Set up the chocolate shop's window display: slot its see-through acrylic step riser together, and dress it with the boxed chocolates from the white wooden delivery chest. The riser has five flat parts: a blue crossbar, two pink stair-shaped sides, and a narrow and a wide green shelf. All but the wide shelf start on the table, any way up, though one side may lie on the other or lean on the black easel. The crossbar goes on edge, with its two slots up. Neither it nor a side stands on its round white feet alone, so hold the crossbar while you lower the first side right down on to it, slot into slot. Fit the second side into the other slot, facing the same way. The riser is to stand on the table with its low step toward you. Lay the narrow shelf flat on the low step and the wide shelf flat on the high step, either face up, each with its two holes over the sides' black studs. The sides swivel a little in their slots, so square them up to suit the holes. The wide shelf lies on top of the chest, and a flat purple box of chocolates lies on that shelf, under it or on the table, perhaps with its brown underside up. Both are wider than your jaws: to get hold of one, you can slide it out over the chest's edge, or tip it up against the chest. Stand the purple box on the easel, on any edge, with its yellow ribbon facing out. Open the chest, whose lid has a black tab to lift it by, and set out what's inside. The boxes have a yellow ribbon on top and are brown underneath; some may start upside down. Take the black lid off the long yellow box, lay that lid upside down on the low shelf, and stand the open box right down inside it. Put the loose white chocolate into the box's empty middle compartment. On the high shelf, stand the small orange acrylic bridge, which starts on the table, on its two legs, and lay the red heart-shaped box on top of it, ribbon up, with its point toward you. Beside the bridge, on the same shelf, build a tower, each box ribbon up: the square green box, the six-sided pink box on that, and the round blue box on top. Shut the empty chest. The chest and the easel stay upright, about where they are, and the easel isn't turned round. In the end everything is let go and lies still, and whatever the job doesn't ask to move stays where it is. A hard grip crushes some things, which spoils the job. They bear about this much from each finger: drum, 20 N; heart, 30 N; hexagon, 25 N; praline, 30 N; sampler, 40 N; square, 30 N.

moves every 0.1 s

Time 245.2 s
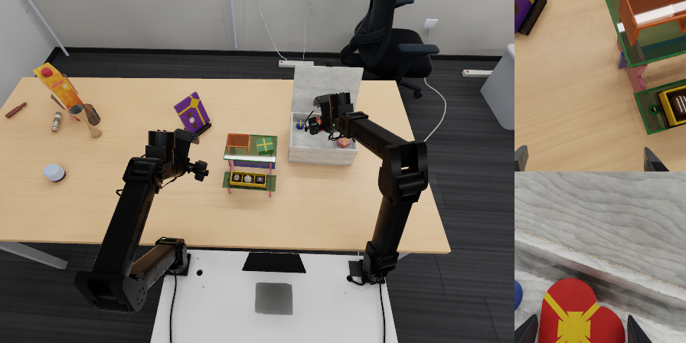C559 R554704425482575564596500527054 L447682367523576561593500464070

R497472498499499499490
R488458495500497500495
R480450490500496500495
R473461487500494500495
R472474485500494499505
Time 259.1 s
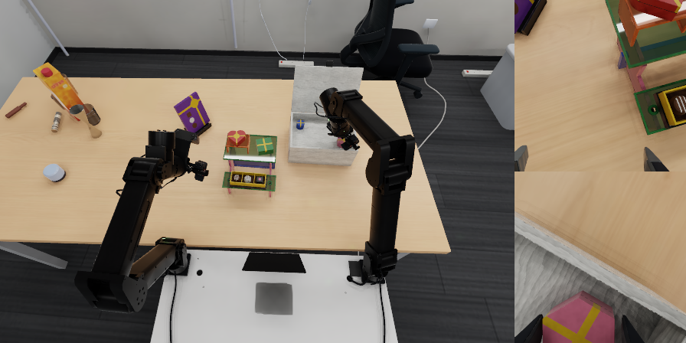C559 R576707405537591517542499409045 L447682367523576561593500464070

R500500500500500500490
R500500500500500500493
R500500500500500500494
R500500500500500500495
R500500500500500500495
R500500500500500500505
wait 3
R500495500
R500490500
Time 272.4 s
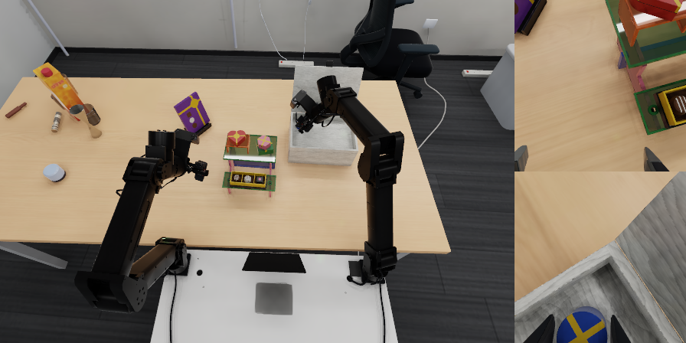C559 R536706426456584533561501579031 L447682367523576561593500464070

R500499501500501500491
R500499500500500500494
R500497500500500500495
R499482498500500500495
R497468497500499500505
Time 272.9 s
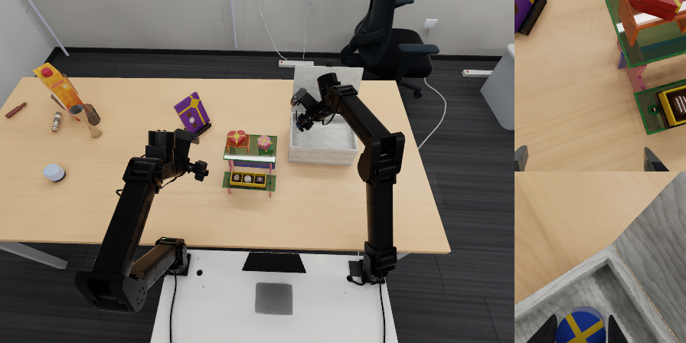C559 R536701426456583534561500579030 L447682367523576561593500464070

R491457490500497500500
R485455483499496500500
R480467477498495499500
R478478475497495499500
R479488475497495499500
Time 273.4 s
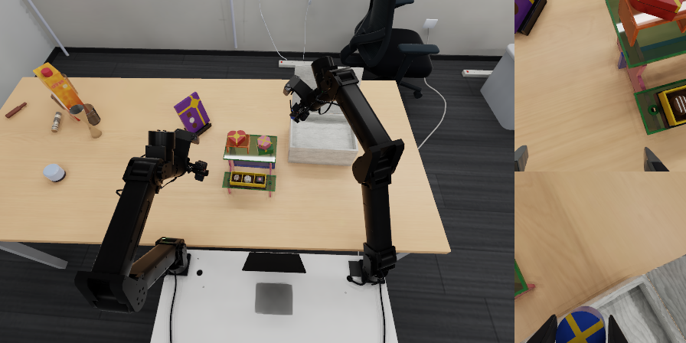C559 R527684419454583530555500583030 L447682367523576561593500464070

R479490477499495500500
R479492477500494500500
R478492478501494500500
R477493479501494500500
R476495479501495500500
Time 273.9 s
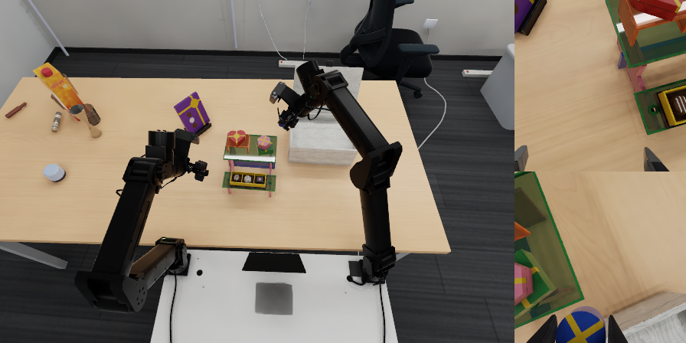C559 R516682408452584525547501588030 L447682367523576561593500464070

R476496479501495501500
R477496480501495501500
R486496488501497501500
R489499490501497500500
R490501491501497500500
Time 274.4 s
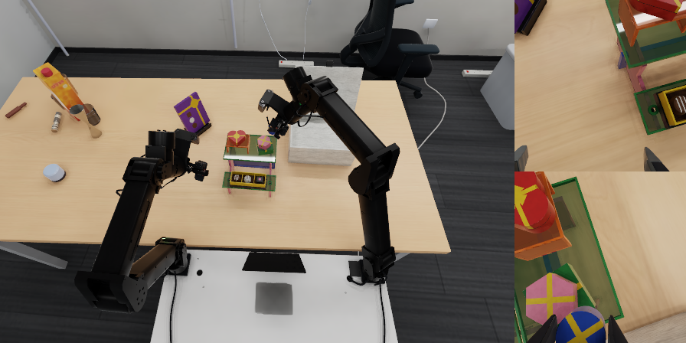C559 R507682401450584521540501591030 L447682367523576561593500464070

R488501490501497501500
R489499491
R492498494501499501500
R493498496501499501500
R494499496
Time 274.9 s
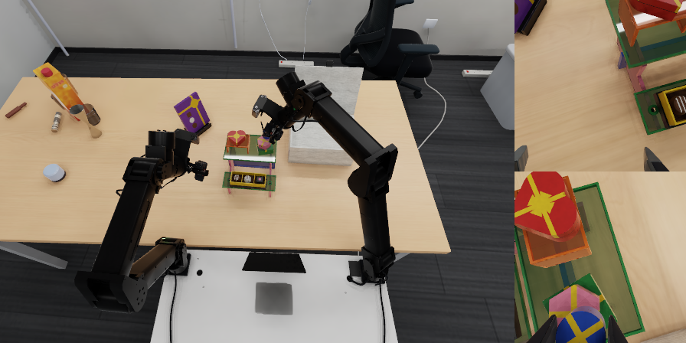C559 R503683397450584519537501593030 L447682367523576561593500464070

R495500495501499501500
R494499495501498501500
R494498496
R496498498
R498498499
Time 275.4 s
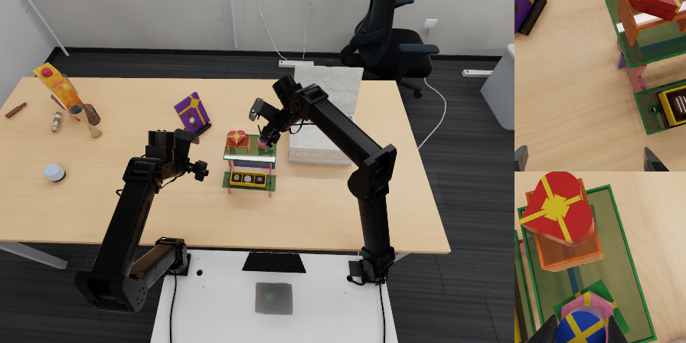C559 R500684395449584518536501593030 L447682367523576561593500464070

R500497501
R500497501
R500497500
R500497500
R500497501
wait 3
R500501500
R500503500501499501500
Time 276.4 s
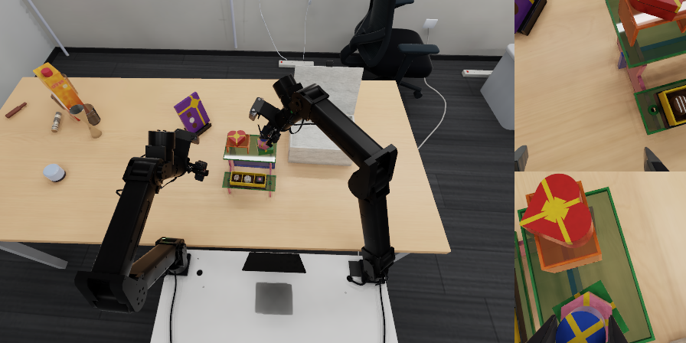C559 R501684395449584519536501593030 L447682367523576561593500464070

R500505499
R499505499
R498506499
R498507499
R499505499
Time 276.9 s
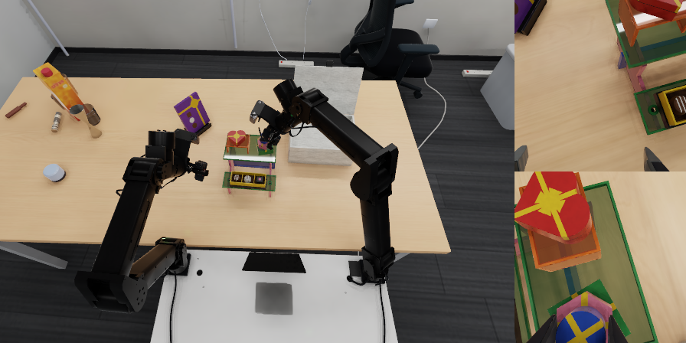C559 R501687395448583520536500593030 L447682367523576561593500464070

R499504499
R499506499
R499506499
R499506499
R499506499
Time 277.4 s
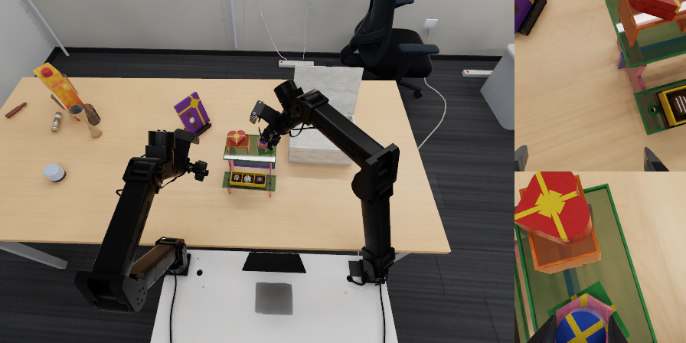C559 R500687395447582520536500593030 L447682367523576561593500464070

R500506499
R500505499
R500500500500500500500
hold
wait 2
R500500500500500500514
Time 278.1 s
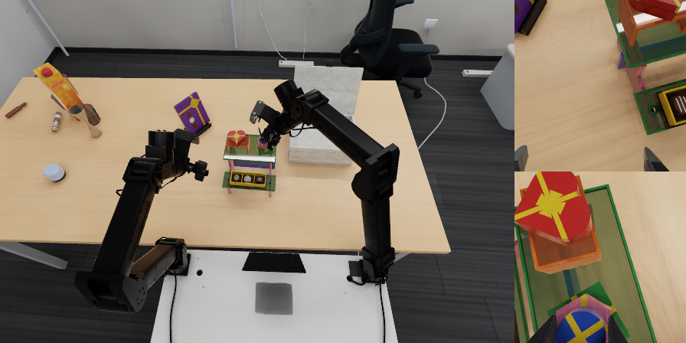C559 R500687395447582520535500594032 L447682367523576561593500464070

R500500500500500500511
R501498500500500500506
R503496499
R511485497
R519474496501501500500
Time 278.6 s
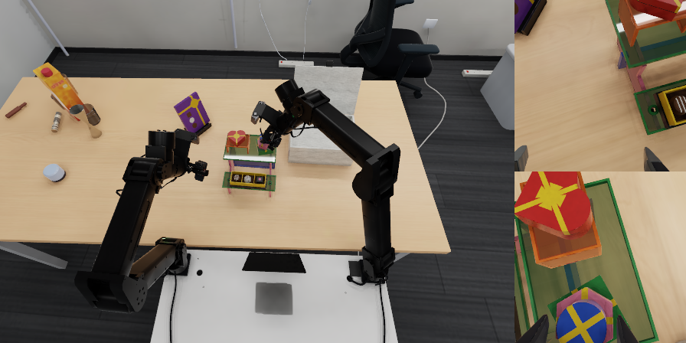C559 R503686395448583520536500593040 L447682367523576561593500464070

R524469502503505502500
R525471509505509504500
R524481517505512504500
R522487523506515504500
R521488526507516505500
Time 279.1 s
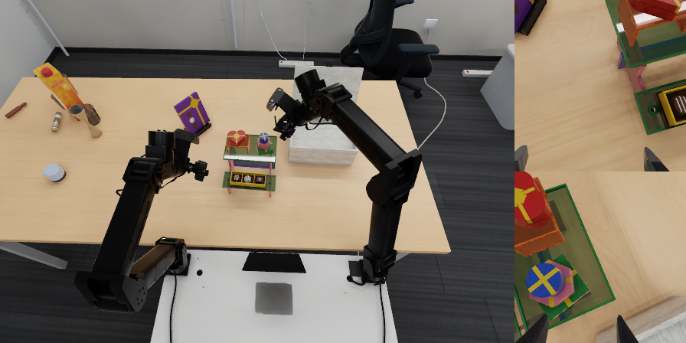C559 R514677400449579534550496586040 L447682367523576561593500464070

R521487526508517506500
R521485527508517506500
R521485527508517505500
R522485527508516505500
R522486526508516505500
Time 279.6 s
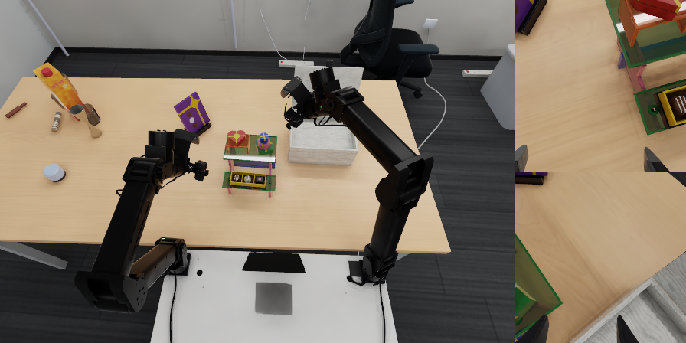C559 R524673412455571554570491570040 L447682367523576561593500464070

R523485527508517506500
R523485526509517506500
R523484526509517506504
R523484527509517506500
R523483527509517506500
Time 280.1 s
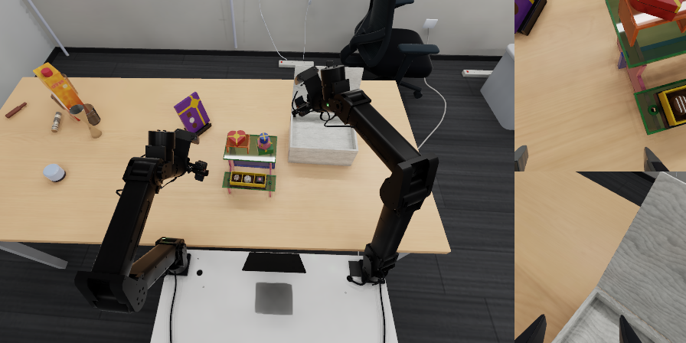C559 R535669423466561571586490549044 L447682367523576561593500464070

R524484526508517505500
R523485526508517505500
R523486526508517505500
R523486527508517506500
R524484527509517506500
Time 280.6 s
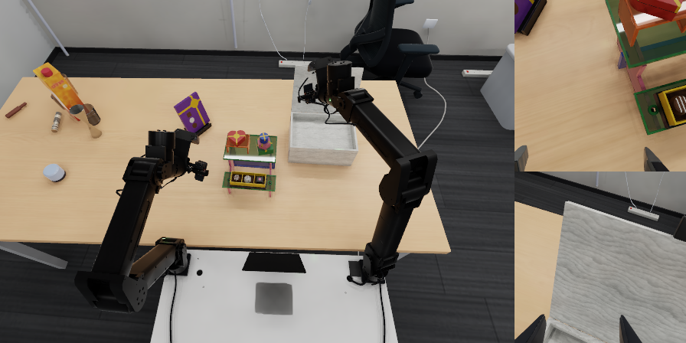C559 R545665434483552584596492525044 L447682367523576561593500464070

R525484527509517506500
R523485525509516505500
R516488517506512504500
R513488514506510504500
R513488514506509504500
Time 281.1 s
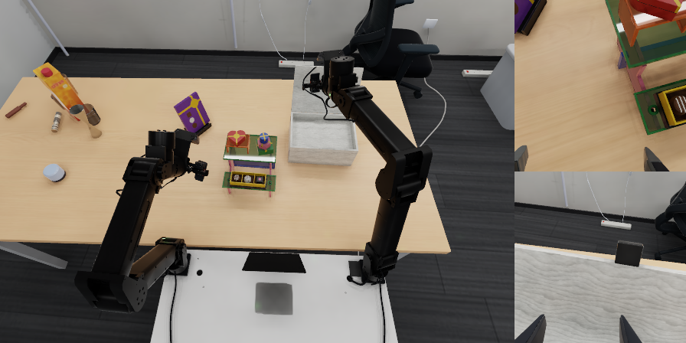C559 R553662442496544590600495506044 L447682367523576561593500464070

R514488514506509503500
R512490512505508502500
R508491508504506502500
R507492507503505502500
R507492507503505502500
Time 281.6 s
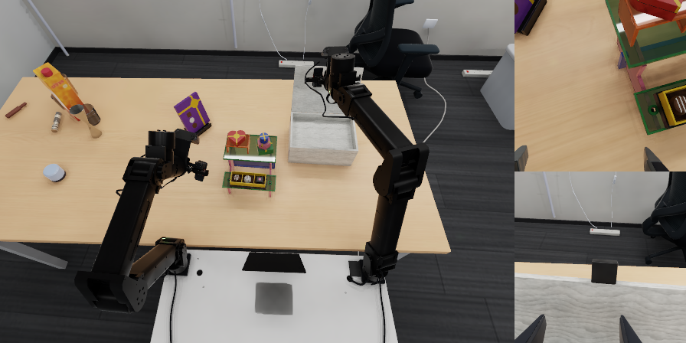C559 R556661446503540591600497498044 L447682367523576561593500464070

R508492507503505502500
R508493507503505502500
R509492507504506502500
R507493505503505501500
R504493504503503501500
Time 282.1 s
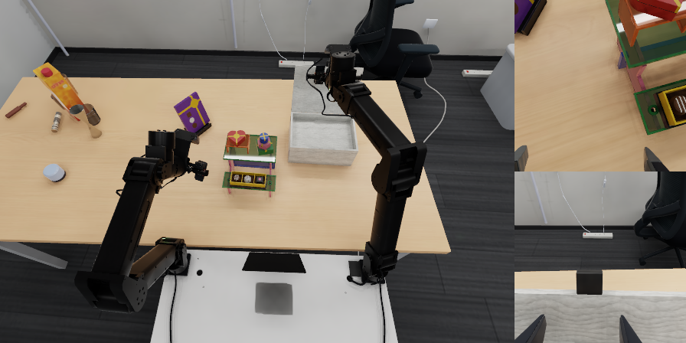C559 R559660448508539592600499492044 L447682367523576561593500464070

R502493502502502501500
R502494502
R502494502
R502495501
R502497501
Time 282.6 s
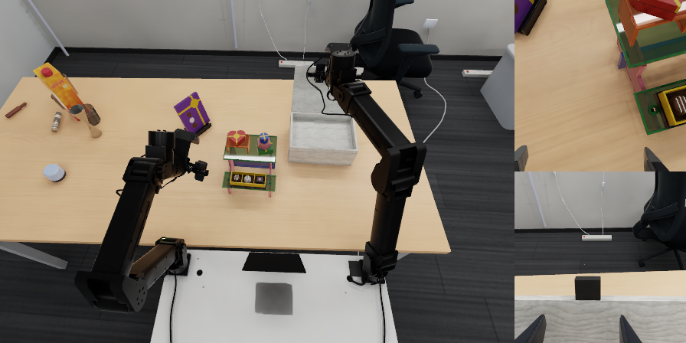C559 R559659448508538592600499491044 L447682367523576561593500464070

R501498500
R501498500
hold
R501500507
R501503514501500500500
R501507517
R501508515
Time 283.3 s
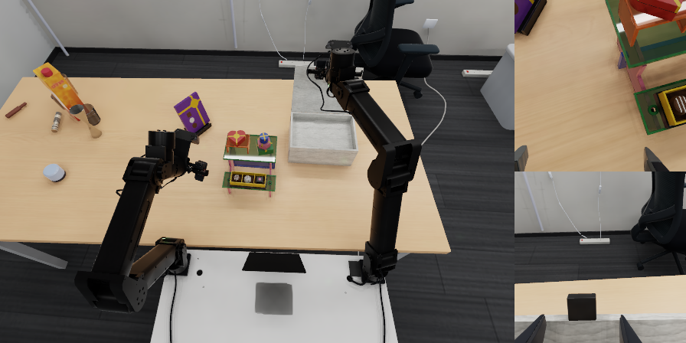C559 R560660453510536593599500489044 L447682367523576561593500464070

R500505512
R499503510
R499504508
R498506507500498499500
R499505507
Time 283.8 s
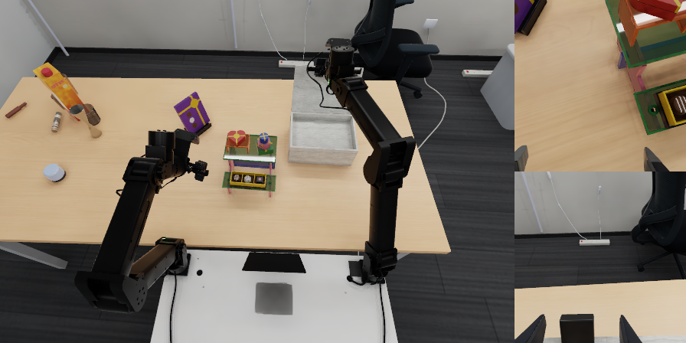C559 R561661458510536593599500489044 L447682367523576561593500464070

R499503508
R499502506
R498501503
R498502501
R498501500
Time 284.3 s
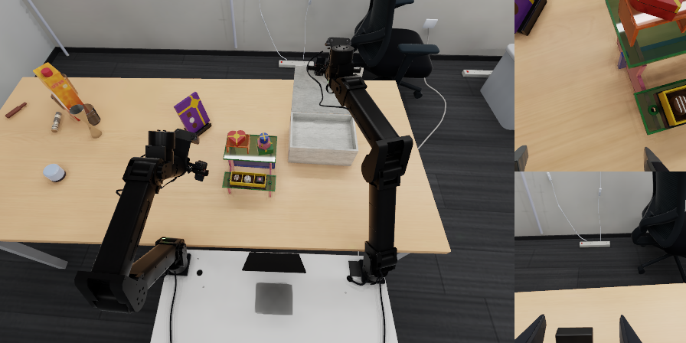C559 R561662460510535593599500489044 L447682367523576561593500464070

R498502500
R498502500
R498502500
R498502500
hold
hold
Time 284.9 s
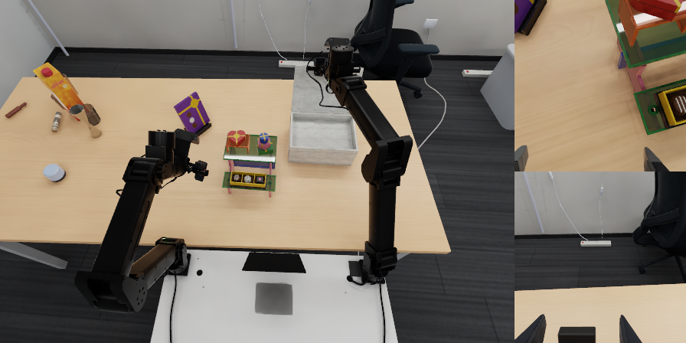C559 R561662460509536593600500491044 L447682367523576561593500464070

R500500500499500500495
R500500500500500500495
R500500499500500500490
R500500500500500500490
R500497500501500500490
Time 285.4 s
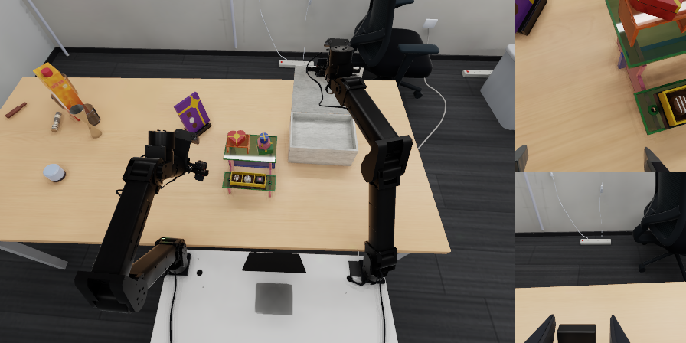C559 R561663460509537593600499491030 L447682367523576561593500464070

R500497500501500500490
R500498500501500500490
R500498500500500500490
R501498500500500500490
R502498500500501500495
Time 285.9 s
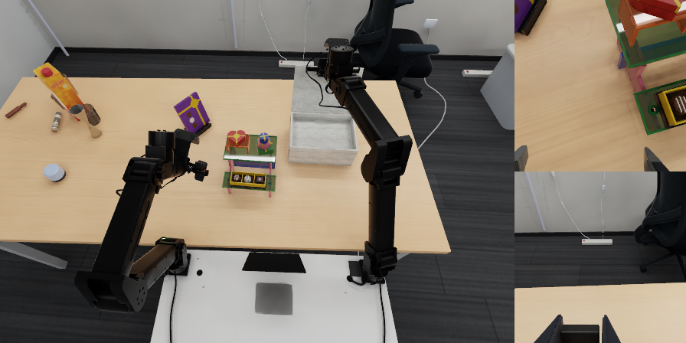C559 R560663460508537593600500491022 L447682367523576561593500464070

R502499500500501500495
R501499500500500500495
R501499500500500500505
hold
hold
R500498497
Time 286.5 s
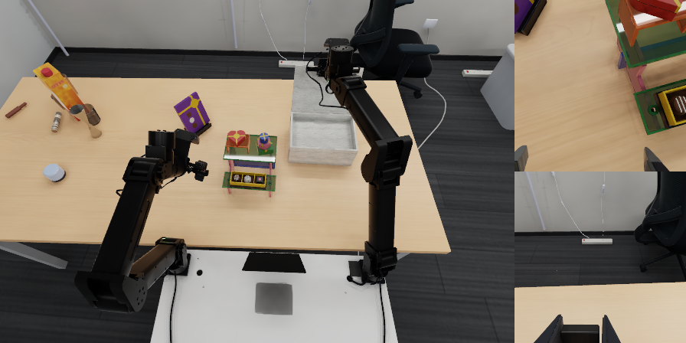C559 R560663460508537593600499492022 L447682367523576561593500464070

R500497494
R500493486
R499491478
R499491474
R499492473
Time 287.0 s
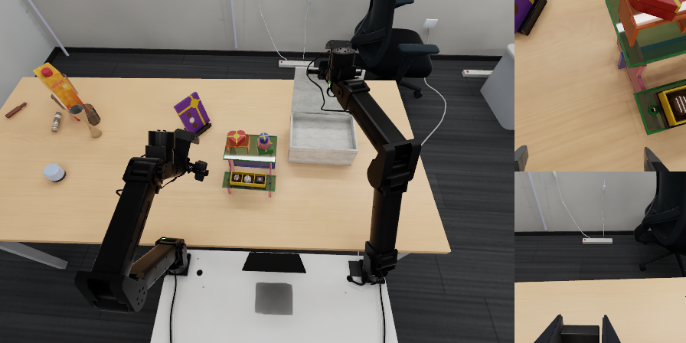C559 R560659452508536593600499492022 L447682367523576561593500464070

R499493473
R499495472
R499497472
R499498472
R499500472499501500500
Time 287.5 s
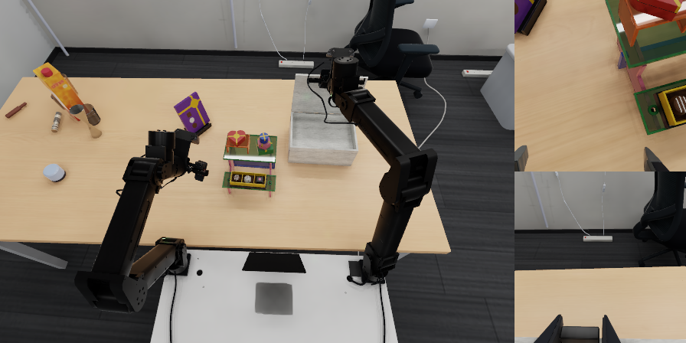C559 R559657439508537593600499492022 L447682367523576561593500464070

R499502472498501500500
R499504472497501501500
R499506472496500501500
R498508472495500500500
R498509472494501500500
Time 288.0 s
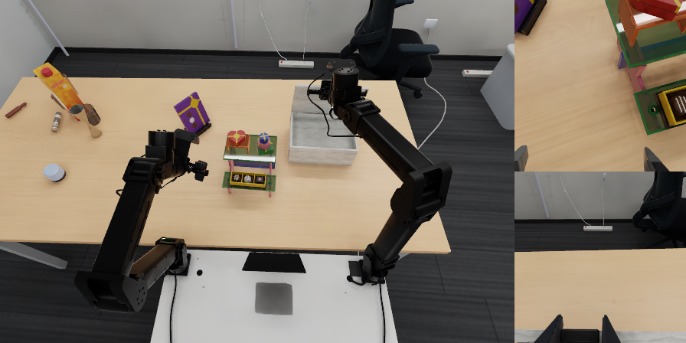C559 R558658426508541591600499492022 L447682367523576561593500464070

R498512472494501501500
R498514472494500501500
R498515473495500500500
R498517474494500500500
R498518475494501501500
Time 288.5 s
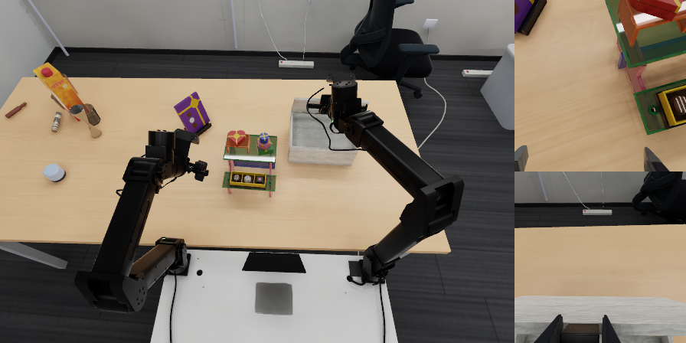C559 R557663414508548588600499492022 L447682367523576561593500464070

R498520475494500501500
R498522476494500501500
R498524477494500500500
R498526478493501500500
R498528478493500501500
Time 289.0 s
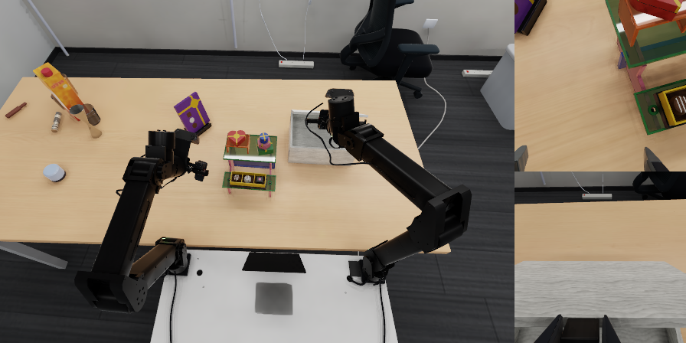C559 R556671405508553584600500491022 L447682367523576561593500464070

R498530479493500500500
R498531480492500500500
R498532482493500500500
R498534483492500500500
R499535485492500500500
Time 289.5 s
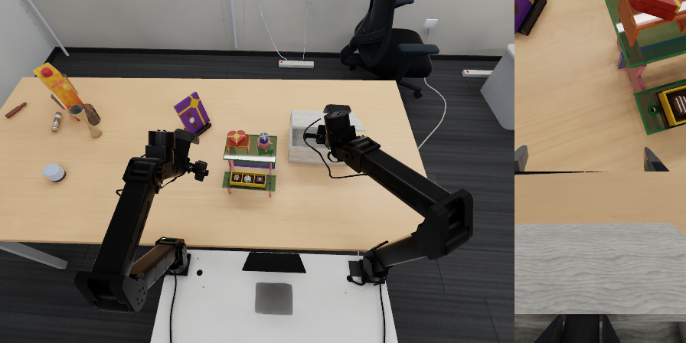C559 R555681397507559580600500491022 L447682367523576561593500464070

R498536486492499500500
R498537488492499500500
R499533490493500500500
R499526493495500500500
R499523495496500500500
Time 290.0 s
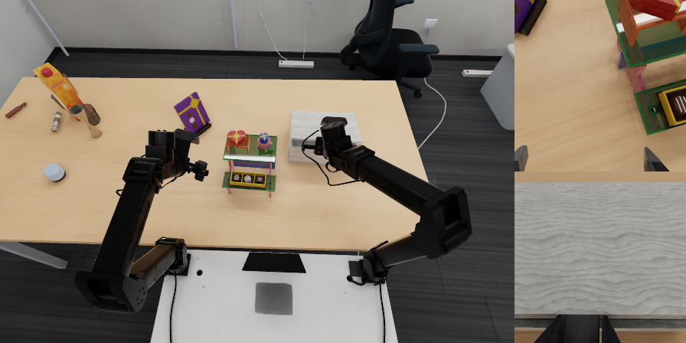C559 R555692393507565576600500491022 L447682367523576561593500464070

R499522496496500500500
R499521496496500500500
R499517497496500500500
R499515497497500500500
R499516497497500500500
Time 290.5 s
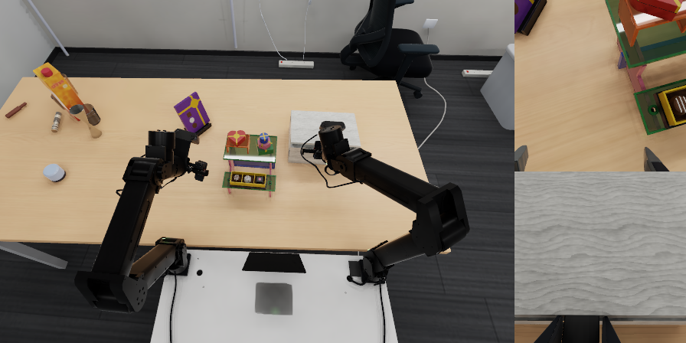C559 R555697392507567574600499491022 L447682367523576561593500464070

R499516497497500500500
R500516497496500500500
R499513497497500501500
R499511497
R499509498
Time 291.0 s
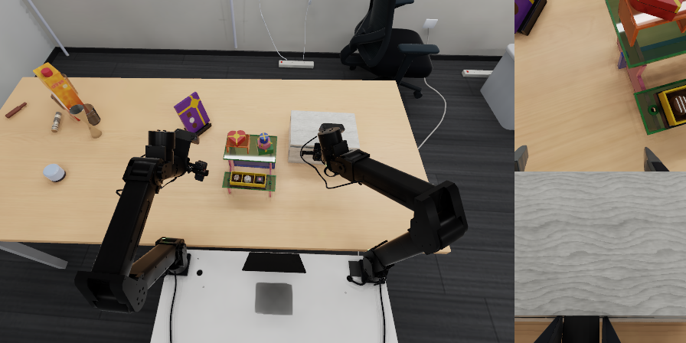C559 R555699392507568573600499491022 L447682367523576561593500464070

R499509498
R499508498
R500508498
R500506498
R500504498
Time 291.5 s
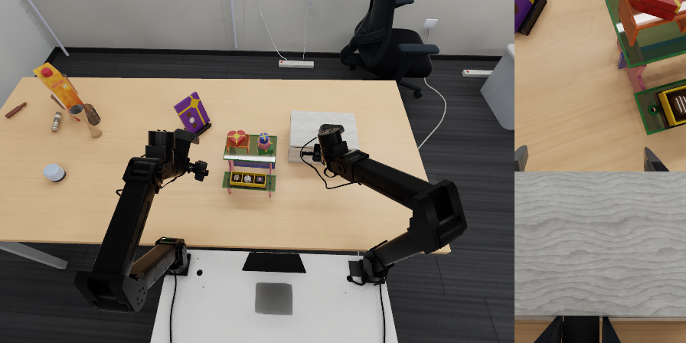C559 R555701392507569572600500491022 L447682367523576561593500464070

R500503498
R500503498
R500502498
R500502498
R500501499
hold
R500502498
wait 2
R500501499499500499518
